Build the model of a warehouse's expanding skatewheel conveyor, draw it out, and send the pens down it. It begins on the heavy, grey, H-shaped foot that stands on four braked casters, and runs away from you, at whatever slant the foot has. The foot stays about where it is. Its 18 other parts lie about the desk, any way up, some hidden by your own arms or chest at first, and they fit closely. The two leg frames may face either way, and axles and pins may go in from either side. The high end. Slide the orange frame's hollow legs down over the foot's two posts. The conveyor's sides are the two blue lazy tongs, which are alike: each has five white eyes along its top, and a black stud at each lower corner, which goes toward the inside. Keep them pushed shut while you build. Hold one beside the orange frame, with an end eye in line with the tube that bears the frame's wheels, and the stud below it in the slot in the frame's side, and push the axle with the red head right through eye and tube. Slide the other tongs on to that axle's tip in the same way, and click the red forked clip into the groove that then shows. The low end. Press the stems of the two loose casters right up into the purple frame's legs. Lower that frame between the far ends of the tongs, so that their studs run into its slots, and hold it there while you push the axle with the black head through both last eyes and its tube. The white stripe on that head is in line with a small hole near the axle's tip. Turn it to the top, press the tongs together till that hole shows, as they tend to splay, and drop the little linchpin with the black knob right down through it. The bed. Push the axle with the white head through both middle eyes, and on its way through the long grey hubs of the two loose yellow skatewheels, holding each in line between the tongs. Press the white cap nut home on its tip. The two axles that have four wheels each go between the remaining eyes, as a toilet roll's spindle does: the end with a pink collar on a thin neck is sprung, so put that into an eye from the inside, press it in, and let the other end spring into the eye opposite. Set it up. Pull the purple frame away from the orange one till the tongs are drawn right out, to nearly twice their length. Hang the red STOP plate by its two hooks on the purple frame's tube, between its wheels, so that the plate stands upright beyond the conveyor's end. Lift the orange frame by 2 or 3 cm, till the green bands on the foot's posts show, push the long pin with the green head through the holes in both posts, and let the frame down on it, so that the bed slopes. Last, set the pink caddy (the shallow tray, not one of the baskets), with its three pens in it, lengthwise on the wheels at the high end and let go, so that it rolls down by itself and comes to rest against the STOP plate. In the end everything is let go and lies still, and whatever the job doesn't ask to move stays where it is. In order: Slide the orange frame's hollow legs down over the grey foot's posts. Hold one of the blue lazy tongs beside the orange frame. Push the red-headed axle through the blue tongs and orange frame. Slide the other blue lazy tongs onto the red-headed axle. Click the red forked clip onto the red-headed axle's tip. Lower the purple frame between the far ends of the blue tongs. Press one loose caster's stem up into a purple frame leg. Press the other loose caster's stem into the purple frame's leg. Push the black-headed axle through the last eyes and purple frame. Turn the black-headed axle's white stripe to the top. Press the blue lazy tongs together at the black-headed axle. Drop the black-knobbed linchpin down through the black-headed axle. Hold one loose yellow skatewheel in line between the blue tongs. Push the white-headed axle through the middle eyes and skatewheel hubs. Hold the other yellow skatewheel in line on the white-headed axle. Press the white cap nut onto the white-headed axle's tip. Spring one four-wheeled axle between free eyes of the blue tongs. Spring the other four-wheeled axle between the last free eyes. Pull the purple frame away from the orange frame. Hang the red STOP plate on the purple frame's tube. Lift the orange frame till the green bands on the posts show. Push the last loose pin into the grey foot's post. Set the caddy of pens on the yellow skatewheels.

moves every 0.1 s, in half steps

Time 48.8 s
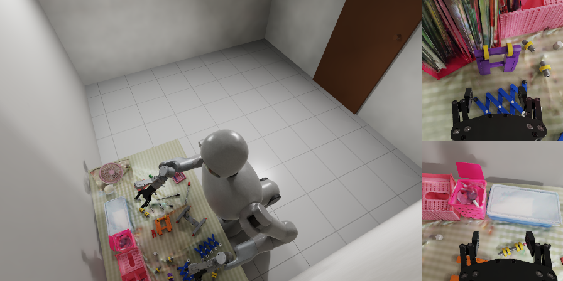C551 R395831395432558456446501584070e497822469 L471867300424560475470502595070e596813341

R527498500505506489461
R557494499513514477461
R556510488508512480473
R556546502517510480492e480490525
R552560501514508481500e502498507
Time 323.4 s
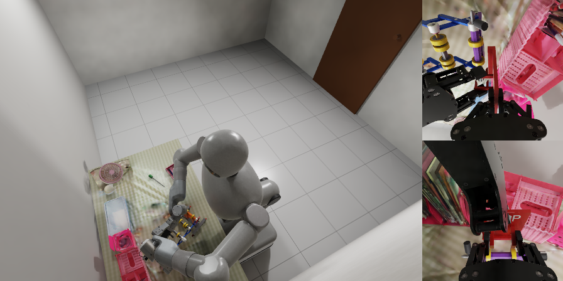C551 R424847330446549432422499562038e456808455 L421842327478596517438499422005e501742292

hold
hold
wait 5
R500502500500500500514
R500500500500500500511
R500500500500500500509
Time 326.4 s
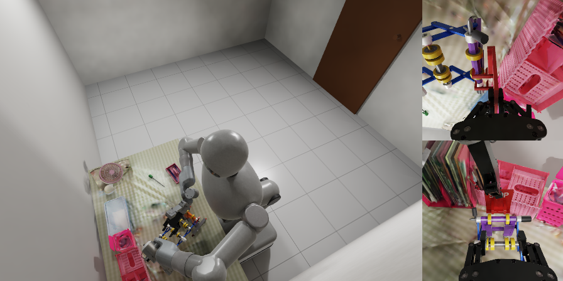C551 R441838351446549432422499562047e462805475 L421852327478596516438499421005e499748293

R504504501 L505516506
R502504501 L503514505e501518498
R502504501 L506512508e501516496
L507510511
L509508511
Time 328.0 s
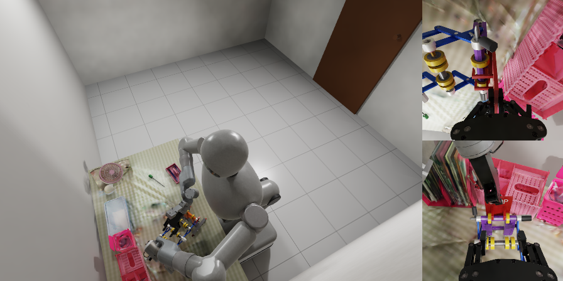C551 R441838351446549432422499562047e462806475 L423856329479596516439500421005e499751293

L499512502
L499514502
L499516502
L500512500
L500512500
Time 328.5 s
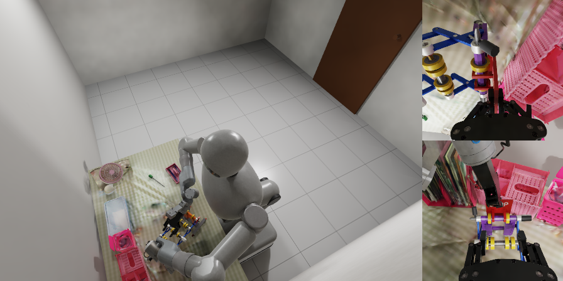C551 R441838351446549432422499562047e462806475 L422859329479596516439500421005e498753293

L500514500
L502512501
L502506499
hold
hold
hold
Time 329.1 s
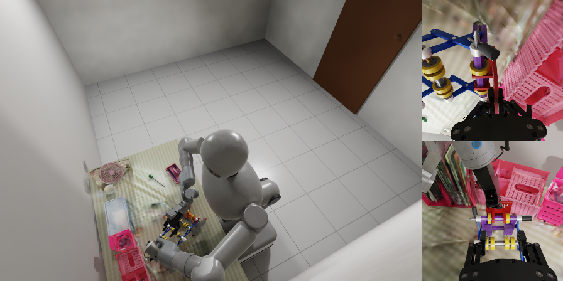C551 R441838351446549432422499562047e462804476 L422860329479596516439500421005e498754294

R490510526508492500488 L500504500
R478520552515484500488
R463522566518482503492
R461520565517482505500 L500502500501500498514
R463520566517482505500 L500502500501500498512
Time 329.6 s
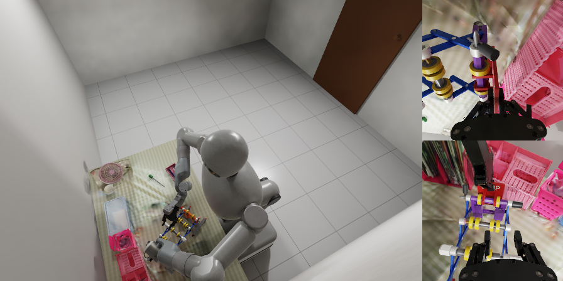C551 R437844364456558431413492549036e459793487 L422861329479596517439501421010e497754294

R463520566517482505500 L500502500500500500510
R463522566517482505500
R462524568519482506500
R462524568520482504500
R463524566518484503500 L505490497
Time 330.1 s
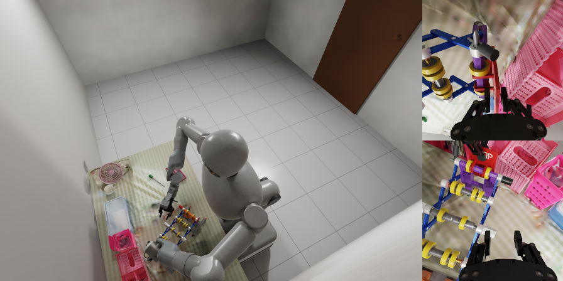C551 R430851380467567434406484530036e460778497 L423861330479596517439501421016e497754294

R461524567517484505500 L507480496
R463524566518482503500 L504472493
R463522566518482503500 L502470494
R461520565517482505500 L503470497
R463522566517482505500 L503470497
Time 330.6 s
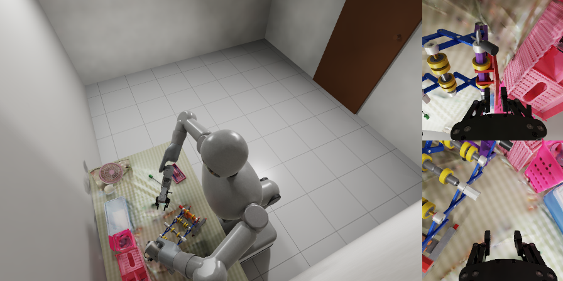C551 R422857396477577440403478509036e461770502 L424855328479596517439500421016e500750292

R464522564518484503500 L519472520500500500510
R466522565518484503500 L533472543500500500510
R464520564518482503500 L541474558501502498507
R464522564518482503500 L541478557
R464522564515482505500 L543484559
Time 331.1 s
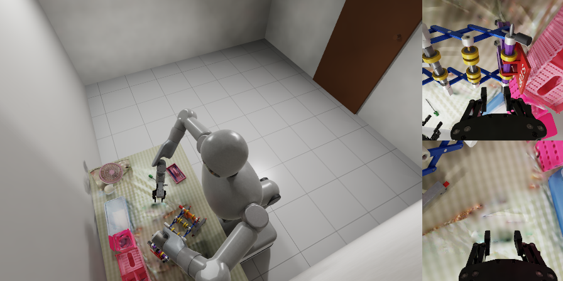C551 R415864412486585449404476487036e462767503 L433850339480597516439500421025e502748290

R466522565516482503500 L545486560
R466522565518484503500 L545492560499500498500
R465520560515482505500e501510498 L545496560
R467522559516482503500e499514496 L545498564
R471526562516484501500 L545502564
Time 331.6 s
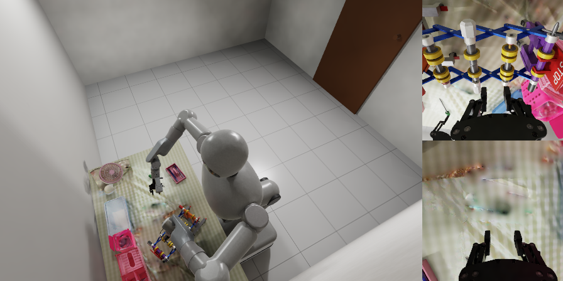C551 R408871429491592461408477467036e461768502 L444849354481597515440500420025e501748291

R471524560516482501500 L545504564
R467522559516482503500 L548506563499504498500
R467522559516482503500 L546508562
R467522559516482503500 L545512564
R467522559516482503500 L546514562
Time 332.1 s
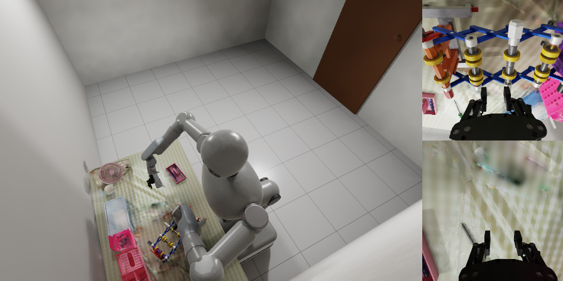C551 R401877445496597475416483448036e459771500 L455851369481597514439500420025e496750296

R467522559516482503500 L546518560499502498500
R467522559516482503500 L546520560
R467522559516482503500 L546522560
R467522559518482503500 L548528556e480546532
R467522559518482503500 L546534556499502496500e482556532
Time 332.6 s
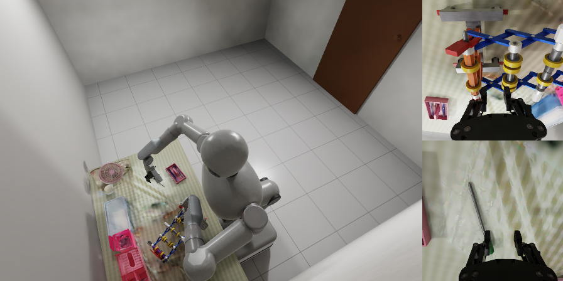C551 R393884461497599490428491432036e456774496 L465857382482598512439499421025e490757304

R472520552514482502500 L546532556
R480512532508490502500 L526518537
R482508526508492502500 L512508514
R483508528508490502500 Le506524495
R484508524506492502500 Le509526492
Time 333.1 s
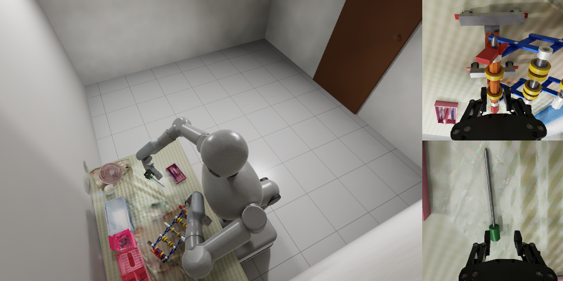C551 R389888471496600498436496423036e453776493 L470860388483598513438500421025e488764308

R485508521506494502500
R487506515504494501500
R490502512504496501500 L496498499
R491502510504496501500 L496498499e506518494
R491502510 Le508522494
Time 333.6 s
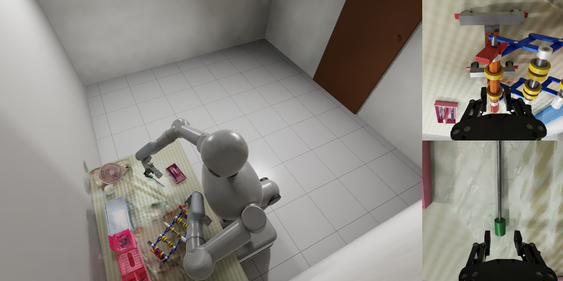C551 R387890475496600502439499420036e452777491 L470860388483598513438500421025e489767307

R491502510502496501500
R490502512504496501500
R493500504
R494498498
R495498496
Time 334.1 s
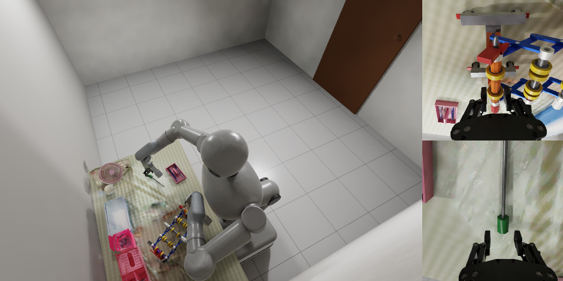C551 R386890477496600504441501419036e452778490 L470860388484598513439500421025e490768306

R497498497
R496498499
R496498499
R496498499
R497496497
R496496499
R496498499
R496498499
R496498499
R497498497
R499496498
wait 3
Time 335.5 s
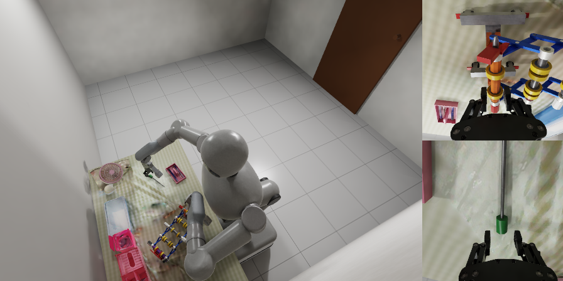C551 R386890476496600504441500419036e451778489 L470860388484598513439500421025e490768306

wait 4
R496516501 L498518501
R494528500 L495534503502498499500
R498532499 L501538504
R504522501 L501522502
R503520503 L503514503e509528499
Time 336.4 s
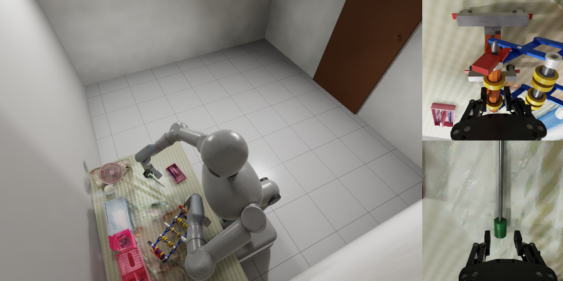C551 R384895477495600503441500419036e450781486 L469866388483598514439501420025e490772307

R501520502 L501514502e511530499
R502522501 L503516505
R502520501 L501512504
R504514501 L501508502
R504512501 L503504503500500500474
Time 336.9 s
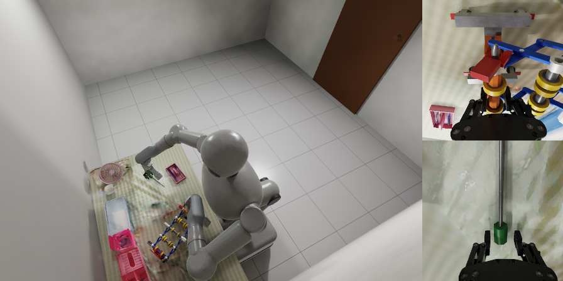C551 R384898477495600503441500419036e449783483 L468868389484598514440501420020e492776307

R502516501 L504502501500500500474e507516496
R504518499 L502502501500502500485e509518497
R504512499498498499464 L502502501500500500485
R504506501500498500464 L502500501500500500485
R503504503500500500477
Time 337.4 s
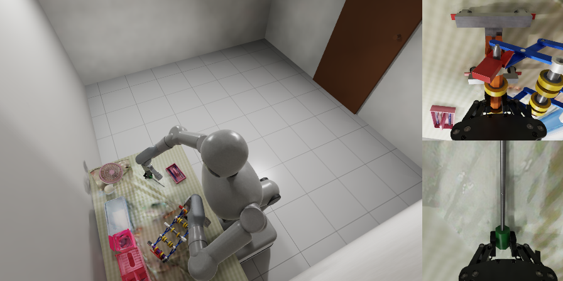C551 R384900476495600503441499419020e449785482 L468868389483598514439501421015e493778307

R504504501500500500481
R503504503500500500481
R505504504501500498481
R506504502
R504504501
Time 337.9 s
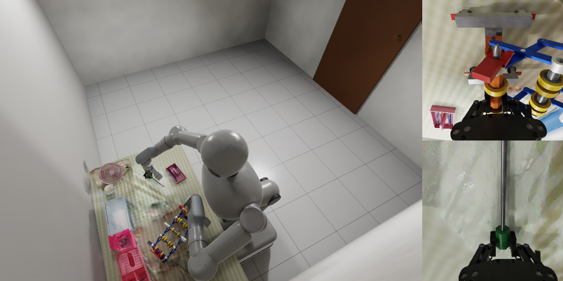C551 R384900477495600503441499419020e449784482 L468868389483598514439501421015e493778307

R504504501
R504504501
R504504499
R504504499
R504504499
R504504501
R504504501
R504504499
R504504499
R504504499
R504504499
R513488491
R522470484500502500490
R534476471499504502490
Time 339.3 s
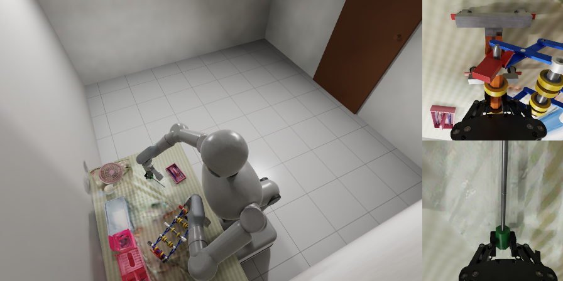C551 R387897474495600504440500420020e451782486 L469868389483598514439501421015e493778307

R546490460501504502490
R557500450500504500490
R557500450500504500490
R556500452500504500490
R557500450500504500490
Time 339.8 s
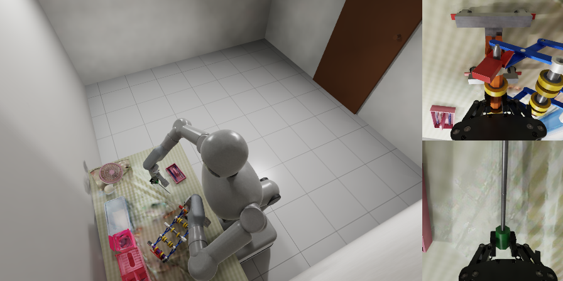C551 R400896462493600505436500423020e455779493 L469868389483598514439501421015e493778307

R556500452500506500490
R557500450
R556500452500504500490
R558500453500506500490
R559500451500504500490
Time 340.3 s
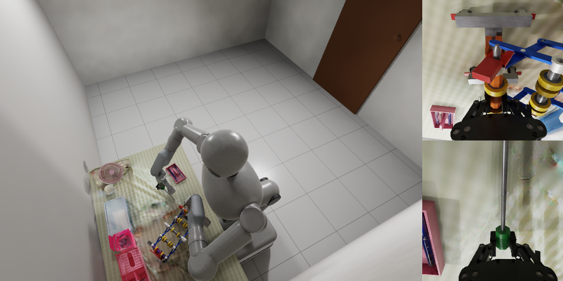C551 R413896450492600506432499427020e456779494 L469868389483598514439501421015e493778307

R554500454500504500490
R535502469
R530504476
R530504478502502501490
R531506474
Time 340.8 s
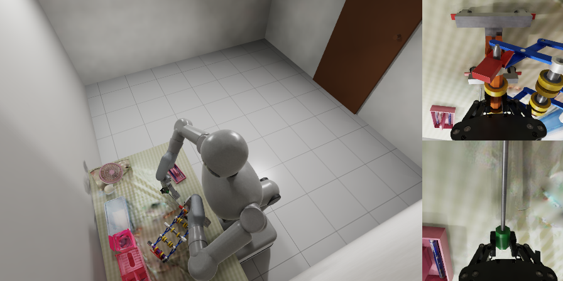C551 R422896443492599507430499429020e456781493 L469868389483598514439501421015e493778307

R524504476500502500490
R520504483
R517504486
R511502493
R506506495e506512500
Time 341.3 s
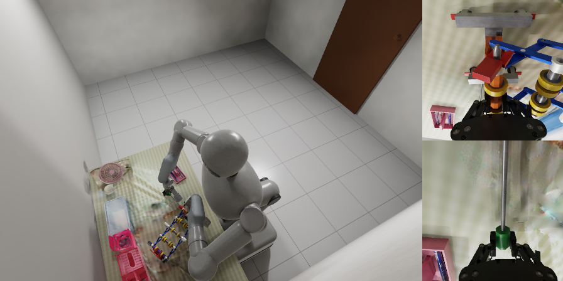C551 R425896439492599507429499429020e456782492 L469868389483598514439501421015e493778307

R503514497e507514498
R505518497
R501516498
R500510500
hold
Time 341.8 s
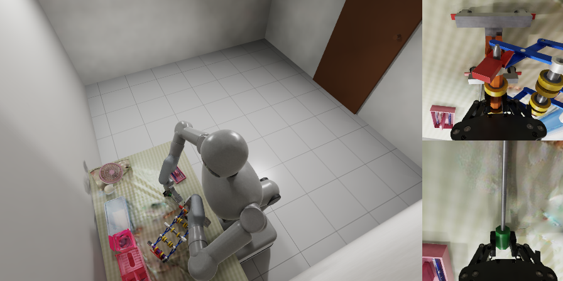C551 R426899439492599507429499429020e457785491 L469868389483598514439501421015e493778307

hold
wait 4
R501500498500500500517
R500500500500500500517
R500500500500500500514
hold
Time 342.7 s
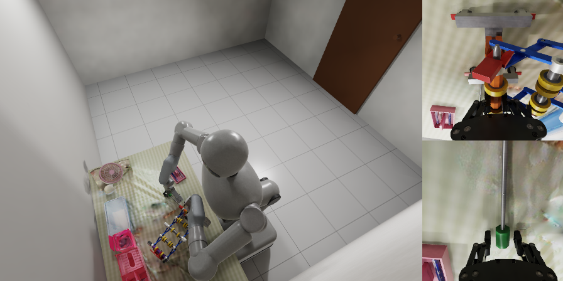C551 R426899439492599507429499429035e457785491 L469868389483598514439501421015e493778307

hold
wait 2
R500498500490500491500
R501496498479502479500
R494494506477504478500
R492494506477502478500
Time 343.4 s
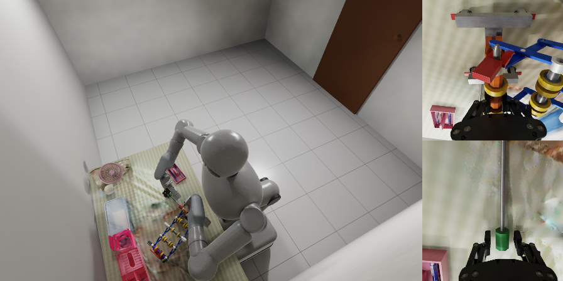C551 R427899438507599492430499429035e457783493 L469868389483598514439501421015e493778307

R494496505478502477500
R492496506477502478500
R493498504477502478500
R494498500477502478500
R494500498477502478500
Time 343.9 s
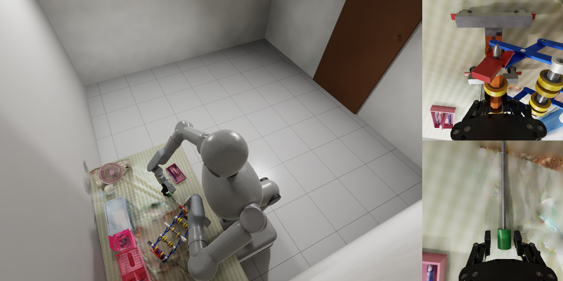C551 R427898438528592471429499429035e457785491 L469868389483598514439501421015e493778307

R494500498477502478500
R494500498477502478500
R492500498477504478500
R492500498487502488500
R492502498
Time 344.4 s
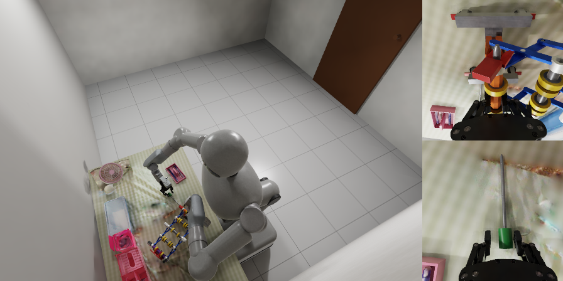C551 R428899439542580457428500430035e455791484 L469868389483598514439501421015e493778307

R494498494
R495496496
R495496496
R497496497
R497496497
R495496496
R495498496
R495498496
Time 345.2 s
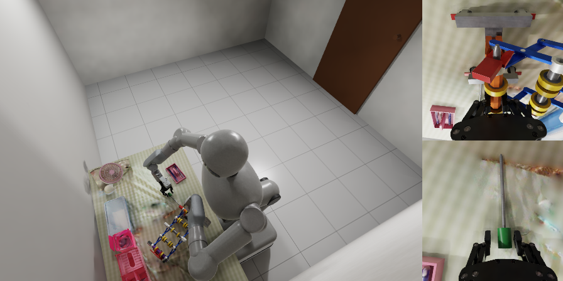C551 R427899438542580457428500430035e455792483 L469868389483598514439501421015e493778307

R497496495
R497496497
R497496497
R496496499
R496496499
R495500494
R497504491500498500500
R496502493500498500464
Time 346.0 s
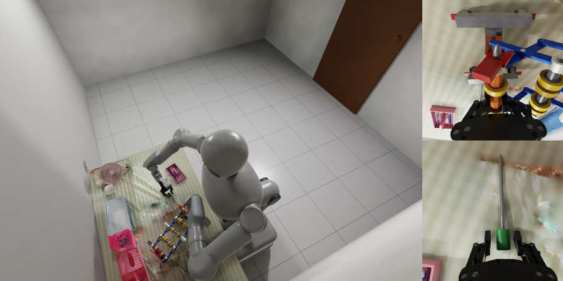C551 R427899438542580457429500430029e454792483 L469868389483598514439501421015e493778307

R497498495500498500464
R498498499500500500477
R498498499499500502481
R498498499499500502481
R498500499500500500481
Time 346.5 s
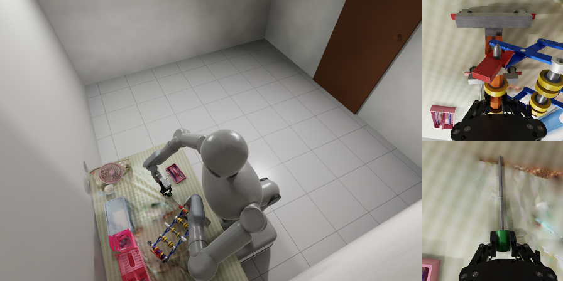C551 R427899437542580457429499429020e454792483 L469868389483598514439501421015e493778307

hold
hold
hold
hold
R500476500 L500492500
R500454500 L500482500
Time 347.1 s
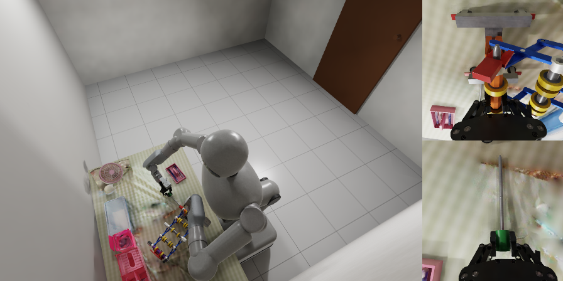C551 R428897437543580458429500429020e454791484 L469868389484598514439501420015e493778307

R499438489498498499490 L499478502
R499432477496496499490 L497476503
R498452479 L497482503
R500466466496494499490 L495482503
R506468454495492494490 L495482503e504500495
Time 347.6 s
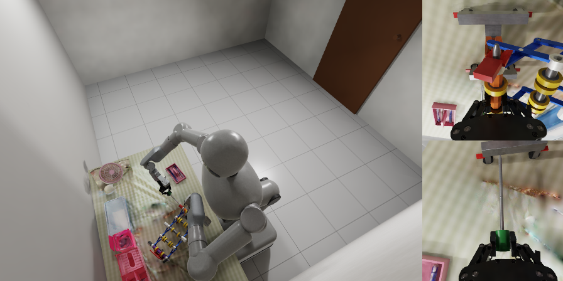C551 R429885432546578458432501427020e454785488 L469864389484598513439501421015e492776306

R504468445493492496490e479490481 L495482503e503500497
R500480466496494499490e481486488 L497488503
R501500477498494499490 L497492503
R501512475497496497490 L495496503
R503516476 L495496503
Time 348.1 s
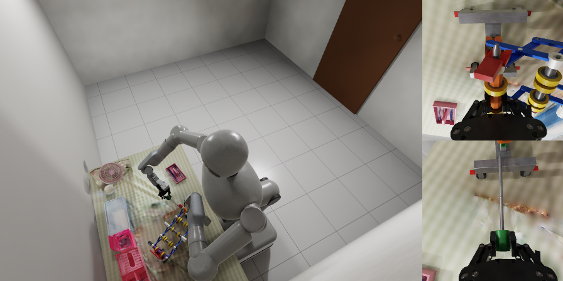C551 R429884424550575458436500424020e451785483 L469862389484598513439501421015e493776305

R502512480498498499490 L495496503
R503510484498496499490 L495496503
R504508489e485496481 L495496503
R502508488499498498490e484494483 L495496503
R497506489 L495496503
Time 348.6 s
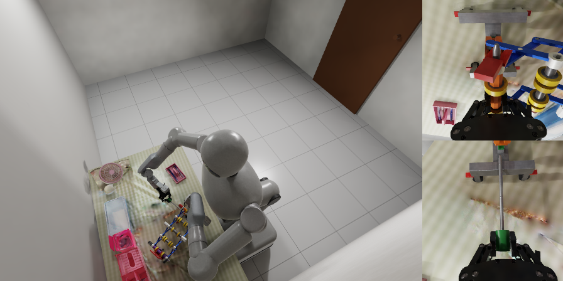C551 R430886420552574458437500422020e448786479 L469862389484598513439501421015e493776305

R500506487498498499490 L497498503
R500504492 L497498503
R501502496 L498498501
L498498501
Re495492496 L497498503
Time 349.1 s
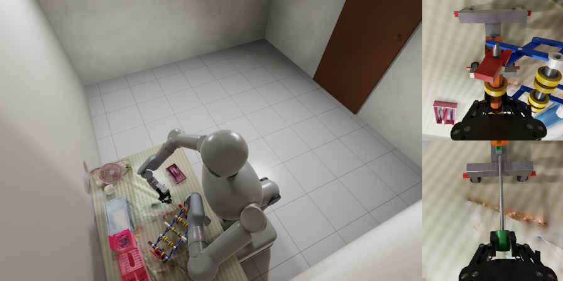C551 R430887419553574458438500422020e448787477 L469862389484598513439501421015e493776305

Re495492496 L497498503
L498498501
R499498498 L498498501
L497498503
L497498503
L498498501
L498498501
L497498503
L497498503
L498498501
R503502497 L498498501
R508504494 L497498503
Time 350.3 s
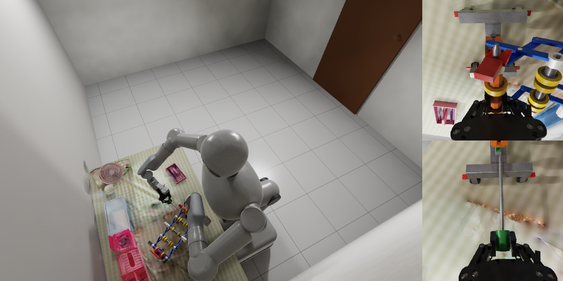C551 R431887418553574457438499422020e447786477 L469862389484598513439501421015e493776305

R510506495 L497498503
R512508495 L498498501
R512510495501498498490 L498498501
R512510493e492496491 L497498503
R509508497e494494494 L497498503
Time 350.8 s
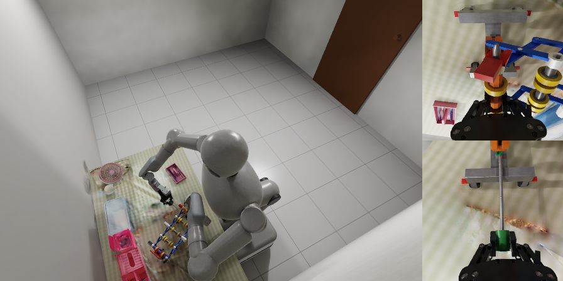C551 R433889417553573458438500422020e447787476 L469862389484598513439501421015e493776305

L498498501
L498498501
L497498503
L497498503
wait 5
R502500501501498502504
R504500501
R506498500
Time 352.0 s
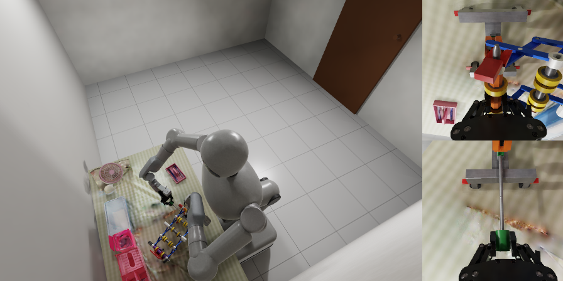C551 R434889416553574459439499421020e446786476 L469862389484598514439501421015e493776305

R507500498
R507500496
R507500496
R509500497
R510502495
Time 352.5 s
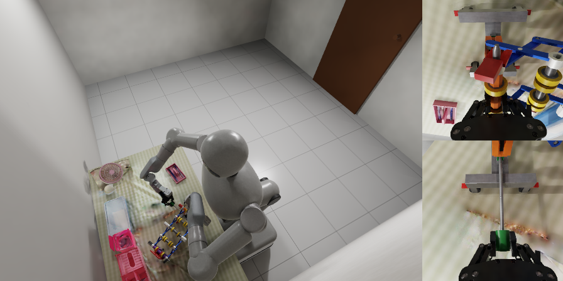C551 R436889414553574459439499421020e446786477 L469862389484598514439501421015e493776305

R507502498
hold
hold
R501502504
R501502504
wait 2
R515500492
R529500480
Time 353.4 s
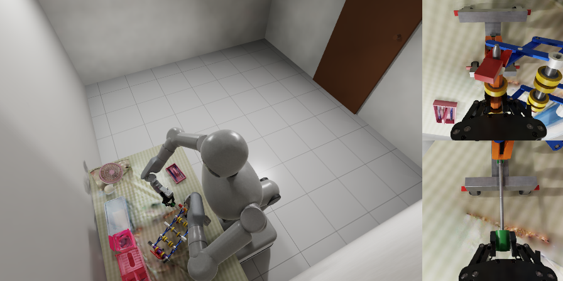C551 R438889413553574459439499421020e447785478 L469862389484598514439501421015e493776305

R535500473
R535498473
R530498478
R527498481
R521500486
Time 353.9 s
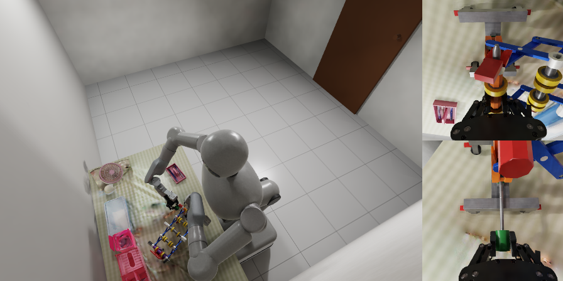C551 R445889407553574459439499421020e447785479 L469862389484598514439501421015e493776305

R516500488
R516500488
R516500488
R516500490
R514500490
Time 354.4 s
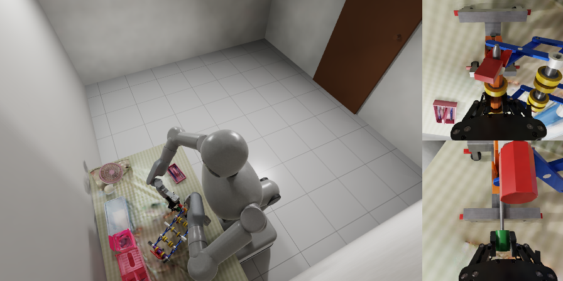C551 R448889405553574459439499421020e448785479 L469862389484598514439501421015e493776305

R516500488
R516500488
R516500488
R511500491
R508500494
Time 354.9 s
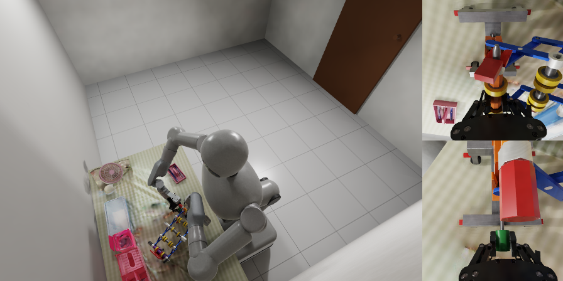C551 R450889404552575459439499421020e448785479 L469862389484598514439501421015e493776305

R507500496
R507500496
R507500496
R507500496
R507500496
R506500495
R506500495
R507500496
R507500496
R506500495
R506500495
R511498493
R513498491
R511498491
R511498491
R511498491
R511498491
R511498491
R511498491
R511498491
R511498491
R511498491
R511498491
R511498491
R511498491
R511498491
R506498495497500495500
